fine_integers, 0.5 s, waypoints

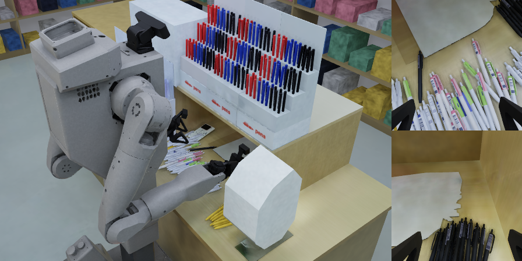R 451 -243 159, 94 1 -33, 0 -100 -3, 89. L 355 101 159, 63 -39 -68, -55 -83 -3, 89. Camera -575 -1241 1306, 49 66 -56, 81 -59 0
45099,-24329,15879,-25492,235,-18009,8937,35456,10148,15936,25827,-8009,11510,8880

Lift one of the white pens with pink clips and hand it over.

45099,-24329,15879,-25492,235,-18009,8901,40268,6607,18558,24626,-6120,14145,8864
